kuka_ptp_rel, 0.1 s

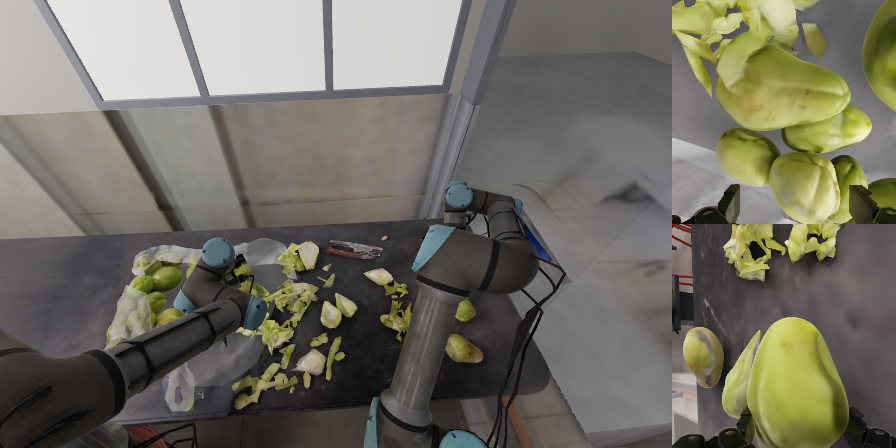R joints 62 -43 62 -68 -104 74, 554 -518 82, -66 7 -74, 74 -7 -67, 73. L joints 63 -83 123 -148 -64 -52, 574 299 143, 43 28 -86, -50 87 3, 87. Camera -44 -50 974, 70 -5 -71, -8 -100 -1

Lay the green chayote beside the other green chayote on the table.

R: GRIP(33.3)
L: PTP_REL {A1 -0.02, A2 0.03, A3 -0.06, A4 0.10, A5 -0.03, A6 0.09}
L: GRIP(87.6)
